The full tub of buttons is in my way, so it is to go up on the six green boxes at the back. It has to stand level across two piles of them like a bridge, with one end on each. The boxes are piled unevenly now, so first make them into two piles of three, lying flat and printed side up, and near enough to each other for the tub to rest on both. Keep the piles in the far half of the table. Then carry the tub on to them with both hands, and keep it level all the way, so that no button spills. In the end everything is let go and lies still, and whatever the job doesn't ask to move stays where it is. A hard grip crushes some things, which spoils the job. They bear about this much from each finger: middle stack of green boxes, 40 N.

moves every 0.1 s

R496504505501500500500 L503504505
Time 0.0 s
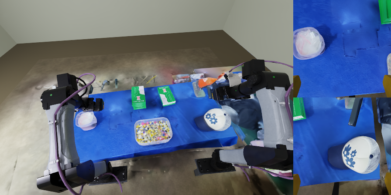C551 R604627352498587549600498508093 L423626338488587548599507510093

R492508509502500500500 L506507511501500500500
R484518521506499501489 L513517525503499500479
R476523532510499501489 L518524538505498500479
R470527545516500502482 L522531552508497500468
R467526554521501502488 L523533563511495501479
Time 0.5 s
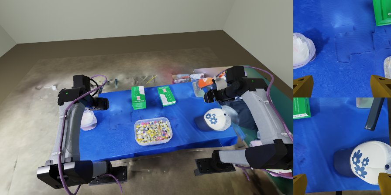C551 R594641360493587548599500514074 L431637347491588548600506507057

R468524561525502503483 L524532568514494501468
R469522565527502503488 L524530571515493501478
R471520568528503504482 L522526570517492500468
R471523570527502504488 L522525570517492500479
R472525569526502504494 L522524567517493500479
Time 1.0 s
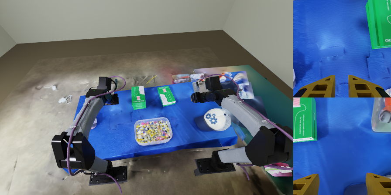C551 R582657376490577563599499516049 L441652367489583554599507510011

R473523567526501504500 L523524566516494500489
R475519565527501505500 L522522562516494500500
R476516563527501505500 L521520558515494500500
R480510555526501505500 L516513547514495500500
R483505548524500505500 L512506539513495500500
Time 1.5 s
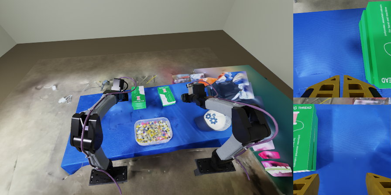C551 R573677397487563576598498518049 L450667388487577562599506514000

R488494536520501504500 L507496528511496499500
R491488527516501504500 L504491521509496499500
R494485518512501503500 L502490515507497500500
R496487512509501502500 L502490513506498500500
R497492509506501502500 L502490512506498500500
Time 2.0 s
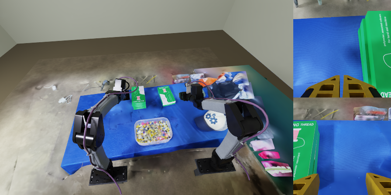C551 R571676403485553583598499518049 L451668391486574565599505516000

R497494507505501501500 L502491511505498500500
R497496506504501501500 L502491511505498500500
R497496506504501501500 L502492509504499500500
R498497504503501501500 L501493507504499500500
R499497503 L500495504
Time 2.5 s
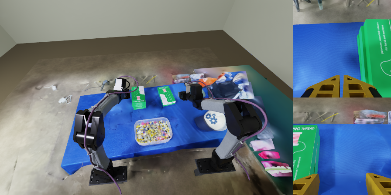C551 R570675405485551585598499518049 L451666393485572568598505517000

R500498502 L500498501
hold
hold
hold
hold
R499501508 L500502505
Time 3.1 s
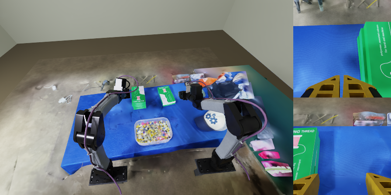C551 R570675405486549586599499517049 L451665394484571569598504518000

R499501516500502500500 L501503511
R498505535500504500500 L501508524
R498503550501506500500 L500513533
R498511553502507500500 L499520536
R500522546501507500500 L497523535499499500500
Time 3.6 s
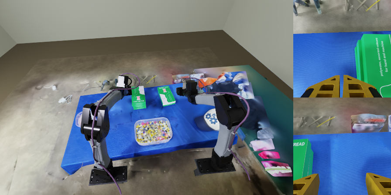C551 R568681420490550586599499512049 L453670405484571569598504518000

R501532531499506500500 L498526529
R501533523500504500500 L496527525
R501524517502503501500 L494528517
R500515515505502501500 L493527513
R500503513506501501500 L493521509
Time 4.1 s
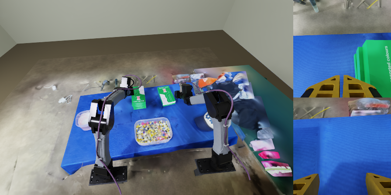C551 R568697424494554584600498508049 L454680412484571568598505518000

R500495512506501501500 L492517506
R500490510505501501500 L492512503
R500490509504501501500 L491510501
R500493508 L491511499
R500493507 L491513498
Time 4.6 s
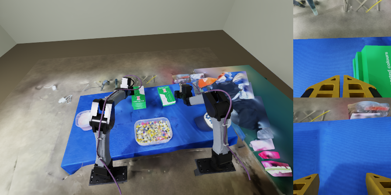C551 R568697426494551586600499508049 L455681415485569570598504518000

R500494507 L490513497497499500500
R500494506 L490513497497499500500
R500499504 L492512497497500500500
R500504501 L495510496497500500500
R497511499500499500500 L500508496
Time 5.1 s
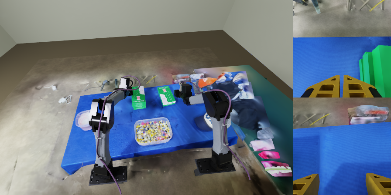C551 R568696428494549587600499507049 L452683415483570569598504520000

R494515498499498500500 L503505497
R487514496499497500500 L504503498
R481511494499496500500 L506502498
R475505493500495500500 L510501497
R474502493500494500500 L513501497
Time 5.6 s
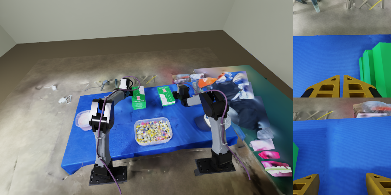C551 R564700427492550586600499510049 L452683414484571569598504519000

R476503492500494500500 L515501496
R474503492500494500500 L519501496
R480501492499494500500 L520501495
R487500493499495500500 L518501495
R499487495499496500500 L516500496
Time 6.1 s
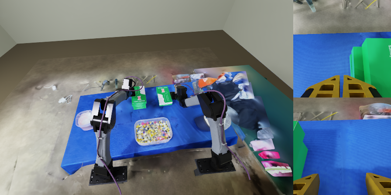C551 R558700426490549587599498513048 L457684414485571569598503518000

R508474497499496500500 L517501496
R510451496497496502500 L517501495
R509429495496495504500 L517499496
R499410490492494511500 L513498496
R486404485488493517500 L510498497
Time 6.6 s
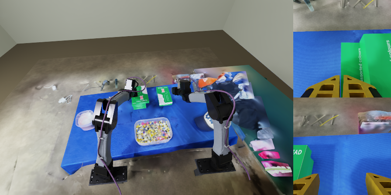C551 R561687426487551585599501514048 L461684413485571569598503518000

R467425469481491524506 L508498497
R455452453473490528506 L506498498
R447486442467489530507 L506498498
R438504438464488531500 L506498498
R438512442466488532500 L506498498
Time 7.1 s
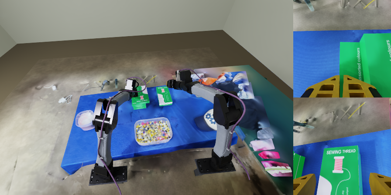C551 R543668416461561569591539517057 L462684413484571569598504519000

R442511450469490533500 L505498498
R454508464474492529500 L504498499
R464512472477493524500 L501498499
R477513479483494516500 L499498500
R485509484489495510500 L499498501
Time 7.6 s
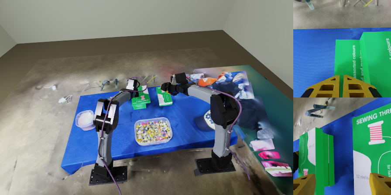C551 R529673407441562552575565508057 L463684412484572568598504519000

R490501488494495507500 L499498501
R492498489496495505500 L499498501
R493499490497495504500 L499498501
R494500491497496503500 L499498501
R496500492498497502500 L499498501
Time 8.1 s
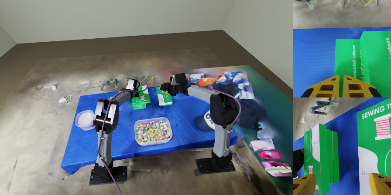C551 R527673406437561549572569507057 L463684412484572568598504519000

R498501493498498501500 L499498501
R499502495 L499498501
R500502496 L499498501
R501502496 L499498501
R502502497 L499498501
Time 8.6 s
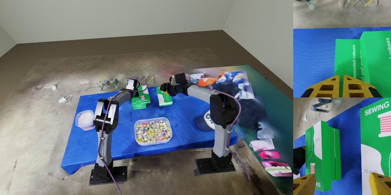C551 R526673404436560547571570508057 L463684412484572568598504519000

R502501498 L499498501
R501499499 L499498501
R501498499 L499498501
R501498499 L500498501
R501498499 L499498501
R501498499 L499498501
R501498499 L500498501
R501498500
R501498500
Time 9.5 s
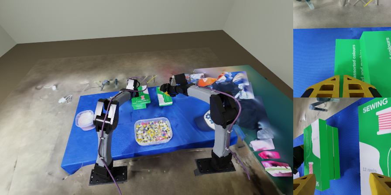C551 R526674404436561546571570507057 L463684412484572568598504519000

R501498500
R501497500
R501497501
R501497501
R501496501
R494496504501501501500 L497498501501500500506
R488497506502501503500 L494499502501499500500
R472497512503503506500 L488497503501498500500
R459497519504505509500 L482496503500497500500
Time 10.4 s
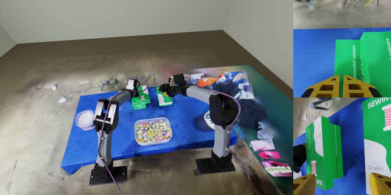C551 R524673403435561546570571506057 L463684412483572568598504519000

R450500526506507512500 L479488501
R448507531506508514500 L478480500500499500500
R455520529505509514500 L485470494
R462525527505510515500 L492461488500503500500
R470526524506511516500 L498456478500505500500
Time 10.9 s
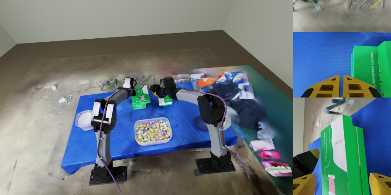C551 R503676406429549551559581505057 L457680412481571568597505522000

R476526521507511516500 L501454471501505499500
R485527516506510515500 L502467463499505499500
R492530513505509512500 L503486456496505499500
R496525512504507509500 L503502462494505500500
R498518511504505506500 L504509470494505500500
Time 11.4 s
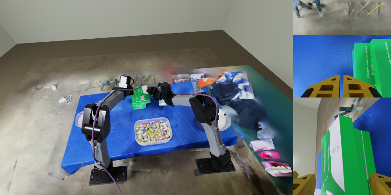C551 R498682409428537559547588503057 L455668403481568570598504521000

R499513510503503504500 L506507480495505500500
R499514507503502502500 L507503485496504499500
R500518506 L508498488497504499500
R500520506 L507498488498504499500
R501520504 L507498488498504499500
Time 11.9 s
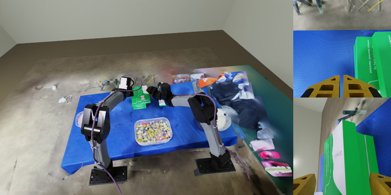C551 R497683411428533561545589505057 L455669402482570569598505521000

R501515503 L507498488498504499500
R498504500500501502500 L506498490498504499500
R495498498500500505500 L504500493498503499500
R490498493499498510500 L501504495
R485501488498496513500 L500506497
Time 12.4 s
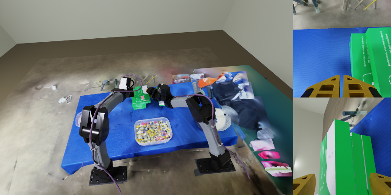C551 R497685411428529562541591504057 L457668399485571569598504517000

R484503485497495514500 L499504498
R483500485497494514500
R487495488498494511495
R490492491500495508495
R493493493500495505491
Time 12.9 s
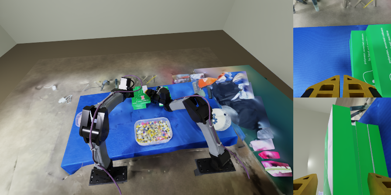C551 R493685408424521561529596503051 L457669399485571569599504517000

R494497494500496503491
R495500493499496502494
R495501493499496501500
R496502494499496500500
R497502496499497500500
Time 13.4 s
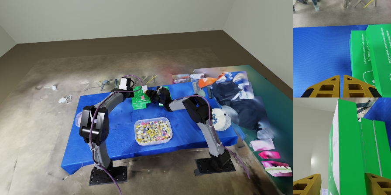C551 R492684407422519559526596504044 L457669399485571569599504517000

R499502498
R500502499
R500502500
hold
R501502501
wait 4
R501500501500500500495
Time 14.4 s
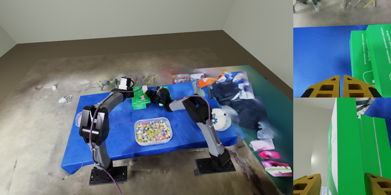C551 R491685406421519558526596503043 L457669399485571569599504517000

R501500501500500500495
R500500501500500500491
R501500501500500500491
R500500501500500500491
R500498501500500500491
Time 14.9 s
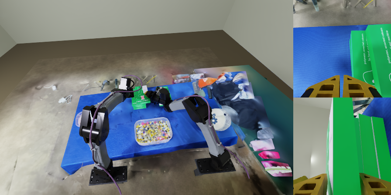C551 R491685406421520558526596503030 L457669399485571569599504517000

R500497501500500500491
R500498501500500500491
R500501500500500499491
R501503500499500498491
R501505500498501497491
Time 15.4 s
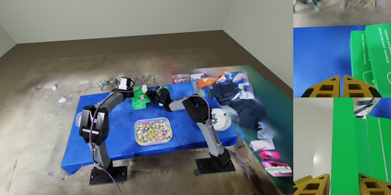C551 R491683407420517558524597505024 L457669399485571569599504517000

R502506500498501497491
R502507499498501497495
R503507500498501497495
R502504499498501498495
R502499499498500500506
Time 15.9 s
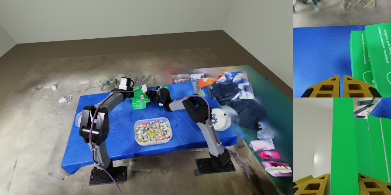C551 R491683407420516557523597505023 L457669399485571569599504517000

R502488499497500504500
R502478499496500508500
R501472498496500510500
R501468498497500512500
R501468498498500511500
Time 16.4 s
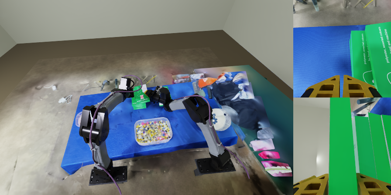C551 R490682406419516557520598501022 L457669399485571569599504517000

R501469498500500510500
R501469498501500509500
R501469498502500508500
R501469498503500508500
R501469498503500507500
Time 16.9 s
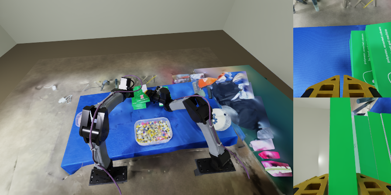C551 R490681406419516557519598498022 L457669399485571569599504517000

R501469499503500507500
R500471500504500507500
R499475501504499506500
R499475501506499505500
R499476501506499505500
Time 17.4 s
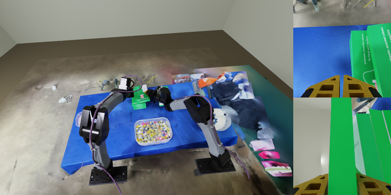C551 R491680405419516557516599495022 L457669399485571569599504517000

R499478502507499504500
R499484502506500503500
R499491501504500502500
R500496501
R500498501
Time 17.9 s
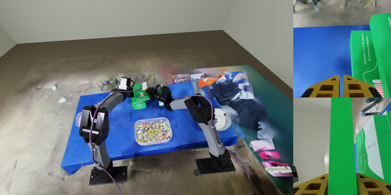C551 R490674406419510557512599500022 L457669399485571569599504517000

hold
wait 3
R509500502
R518499503
R539497506
R555495508500501499500
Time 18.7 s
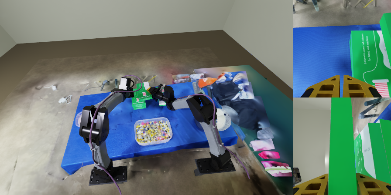C551 R498674407419511558513599499022 L457669399485571569599504517000

R565495508501501499500
R566495507502501500500
R560500504
R554505501502498499500
R548509499502497498500
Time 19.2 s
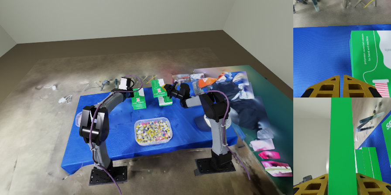C551 R527673414423510563511599497022 L457669399485571569598504517000

R545511498502497498500
R540514498502497498500
R536517498502498498500
R527526497501498498500
R519536496500497498500
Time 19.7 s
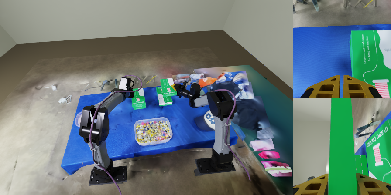C551 R544674416424508565511599500022 L457669399485571569598504517000

R507545494498497499500
R499555493496497500500
R494556493494497501500
R493549493493498502500
R494537494494498502500
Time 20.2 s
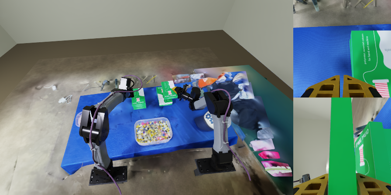C551 R546682416423505564509599504022 L457669399485571569598504517000

R495529495494499502500
R496527495494499501500
R496529495493499501500
R497531496492499500500
R497532496492499500500
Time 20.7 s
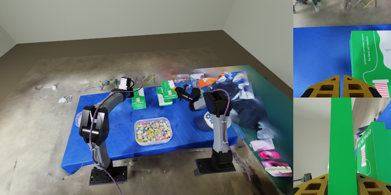C551 R546683416423503564508600505022 L457669399485571569598504517000

R497530496492499500500
R497520497494499500500
R497508498
R497501498
R498501499
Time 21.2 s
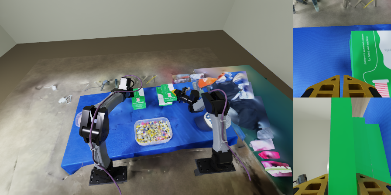C551 R546689415423506563508600500022 L457669399485571569598504517000

hold
hold
hold
hold
R500501500500500500532
R500500500500501500532
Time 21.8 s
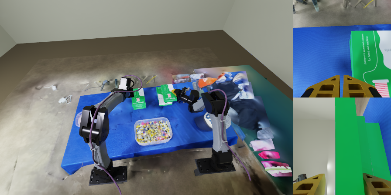C551 R545689415423506563508600499044 L457669399485571569598504517000

R500500500500501500518
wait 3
R505501502500502499500
R508501504500504499500
R517501509500508499500
R527501514500512499500
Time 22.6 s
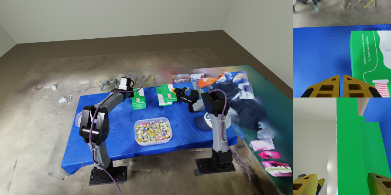C551 R545689415423506564508600499053 L457669399485571569598504517000

R532501517500514499495
R538501519500516499495
R533500517500514499491
R525500513500511499491
R515500508500507499491
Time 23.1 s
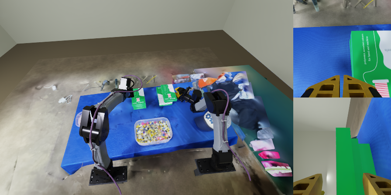C551 R554689420431507572508600498040 L457669399485571569598504517000

R509500505500505499491
R503500503500503499491
R498500501500502499491
R491500499500501499491
R487500497500500499491
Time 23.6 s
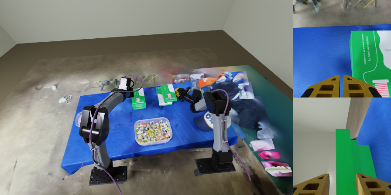C551 R553689420432507573508600498023 L457669399485571569598504517000

R482500495500498499491
R481500495500498500491
R483499495500498500491
R484499496500498500493
R487501496499498499495
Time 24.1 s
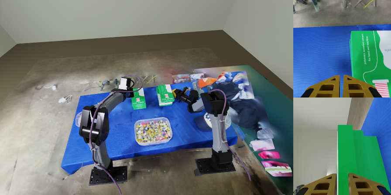C551 R547689418430506571508600500007 L457669399485571569598504517000

R489502496
R491503496498498499500
R492504497498498499500
R493504497498498499500
R493504497498498499500
R494504497498498499500
R493504497498498499500
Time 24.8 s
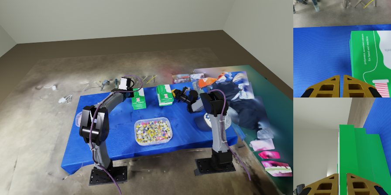C551 R546688418430505571508600500004 L457669399485571569598504517000

R494504497498498499500
R495504498
R497504498
R498504499
R498503499
R502500498498502499500 L502499494
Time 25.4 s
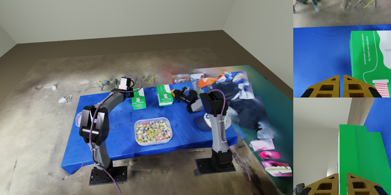C551 R545688418429506571508600500004 L457669399485571569598504517000

R507497498498506499500 L504498487
R513485490498513497500 L507495471498499500500
R520473483500519496500 L512491455
R519459469502517486500 L516483445499499498500
R517446464506513478500 L515483439499499497500
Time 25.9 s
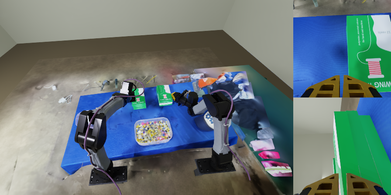C551 R545686406436519574516598489004 L461668387486572568599504516000

R512439457509507469500 L511490438497498497500
R508443453509502463500 L509500437495497498500
R504466447505499458500 L509508438494497499514
R503487443501498454500 L508511438493497499508
R504506442498498451514 L506513440494497499511
